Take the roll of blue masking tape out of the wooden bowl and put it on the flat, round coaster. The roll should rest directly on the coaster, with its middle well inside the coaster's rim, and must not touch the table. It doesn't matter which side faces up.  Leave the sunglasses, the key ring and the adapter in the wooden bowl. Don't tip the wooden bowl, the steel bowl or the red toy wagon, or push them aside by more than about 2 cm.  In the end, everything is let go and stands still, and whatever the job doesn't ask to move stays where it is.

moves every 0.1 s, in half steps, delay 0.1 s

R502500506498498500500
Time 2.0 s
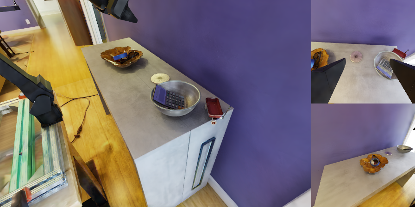C540 R475527392563566541554500416086

R503504524494492502500
R504508550488482502500
R503514574484472501500
R500524598478464503500
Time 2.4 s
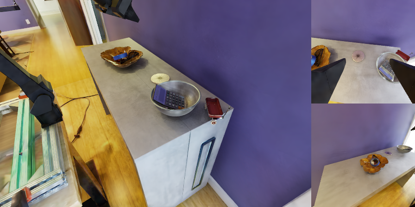C540 R475529401558570543563496422086

R493532620472458501500
R482544637470452501500
R468558651468446501500
R449570658466444499500
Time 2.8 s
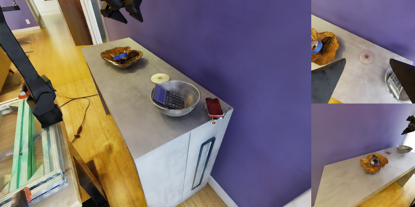C540 R472538428542579544584484449086

R431584659466440497500
R414596653466440495500
R398604642466440495500
R385606627468440495500
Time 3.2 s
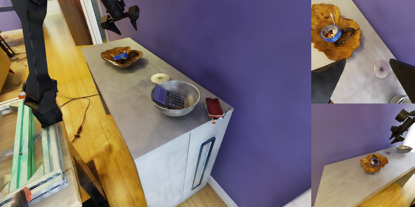C540 R455558458525589539597475494086

R381606609472442493500
R384602587474448493500
R391592566478456493500
R408578548482464493500
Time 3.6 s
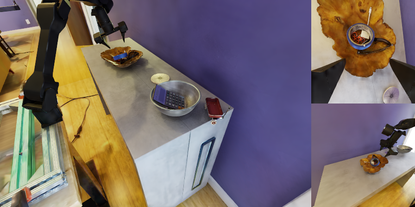C540 R432579476516594529591475534086

R433558531488472496500
R461532516494484498500
R484512505498494498500
hold
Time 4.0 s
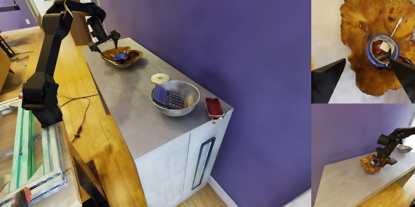C540 R422587480514596526585475547086

hold
hold
hold
hold
R504510506502496502460
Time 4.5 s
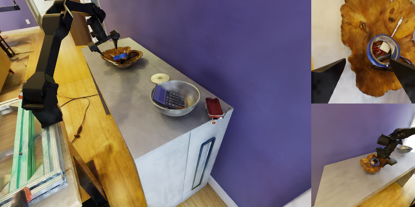C540 R422587480514596526585475547086

R508518512502492502460
R509520514504490502464
R505520514504490502485
R504518512502492502506
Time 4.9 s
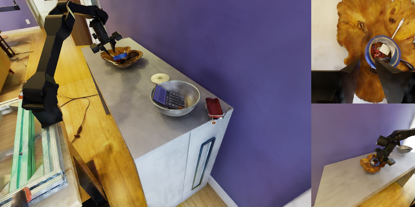C540 R424591482511595529582475551036

R506514510502494500500
R506514510502494500500
R504510506
R502512504
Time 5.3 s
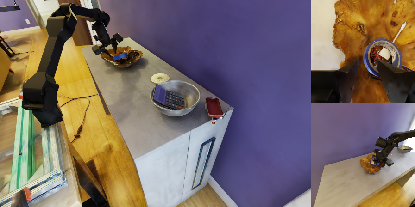C540 R425593484510595530581475553035

R502512504
R500512504
R500508506
R502508504
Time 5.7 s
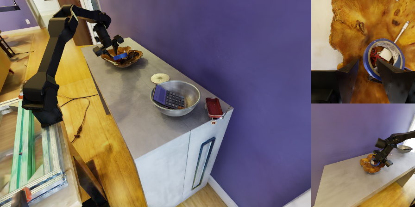C540 R425595484509595530581475554035

R502510504
R502508504
R502508504
R502508504
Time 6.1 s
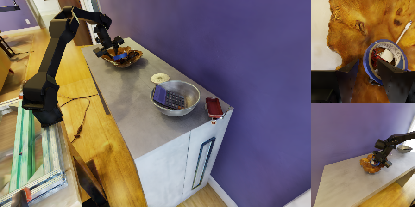C540 R425597485509595530581475554035

R502508504
R502508504
R500508504
R502510502
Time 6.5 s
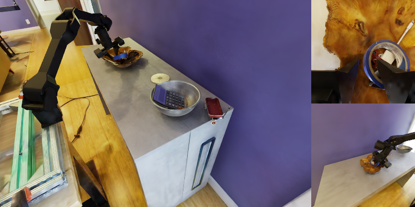C540 R425599486509595530581475554035

R502508504
R500504504
R500504502
hold
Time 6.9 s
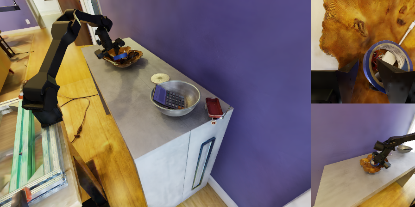C540 R425600486509595530581475554035

hold
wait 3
R500498500500500500466
R500498500500500500466
R500498500502500500480
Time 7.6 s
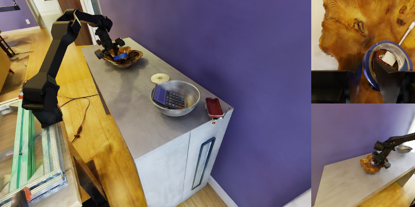C540 R425600486509595530581475554015

R500502498500500500491
R500500500500500500491
R500500500500500500491
R500474494
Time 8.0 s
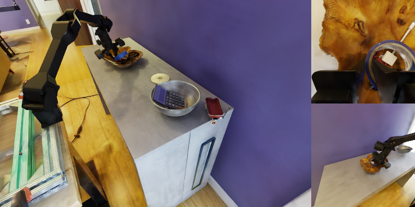C540 R425600486509595530581475554010

R498448488
R495422478
R493410470
R493406464
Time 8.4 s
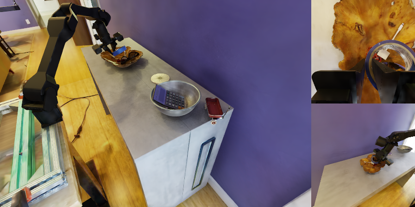C540 R425587482509595530581475554010

R494406462
R495446478
R498480494
hold
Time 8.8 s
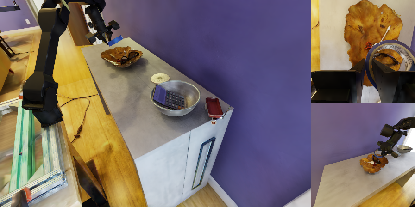C540 R424574478509595531581475553010

hold
hold
hold
R508502498502504500491
R532508495504514504491
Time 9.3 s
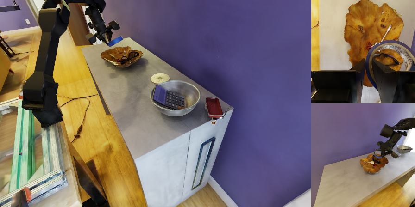C540 R424575478509595531581475553010

R562518491506526508491
R595528480512540510491
R617536467513550513491
R630542451517556517491
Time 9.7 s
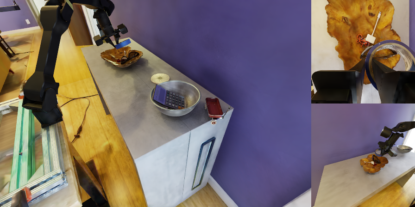C540 R438579475511594534591477534010

R637542438519560517491
R637546420521564517491
R628546407521564517491
R614544397523562515491
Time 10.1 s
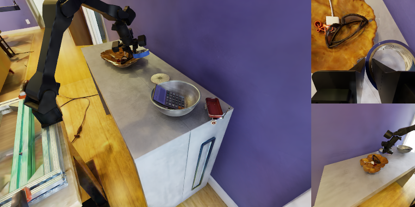C540 R468589459519590540598487484010

R598538394521558513491
R578534401519552513491
R560526414518542511491
R539520432514532507491
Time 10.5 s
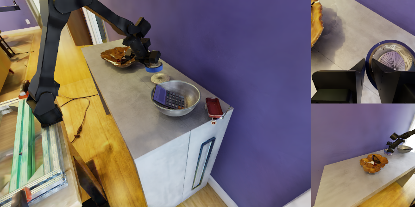C540 R484595439528586543585499448010

R520512459508518504491
R507504484504508502491
hold
hold
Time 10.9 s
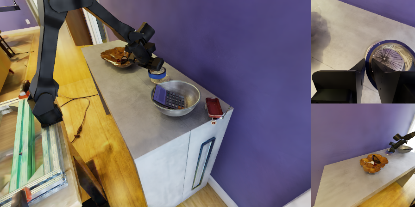C540 R487596434530585544581502441010

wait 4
R502504500
R504506502
R506506504
R506506504
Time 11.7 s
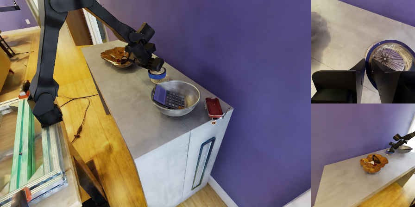C540 R487597434530585544581502441010

R506506504
R506506504
R506506504
R506508504
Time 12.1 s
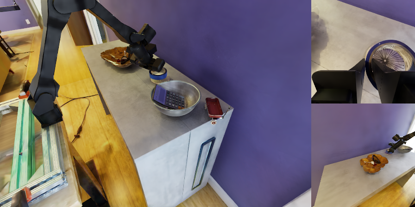C540 R488598435530585544581502441010

R506508504
R504508504
R504506504
R506506502
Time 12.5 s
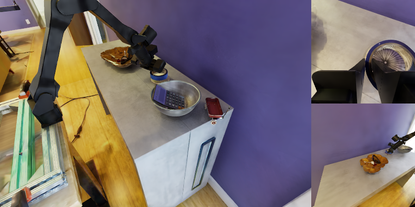C540 R489600436530585544581502441010

R506508504
R506508504
R506504504
R504506502
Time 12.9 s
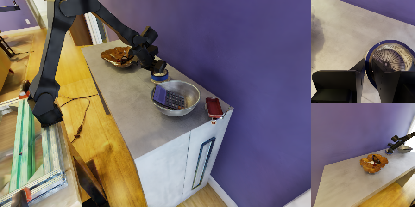C540 R490601437530585544580502441010

R500508500
R500510500
R498512502
R500510500
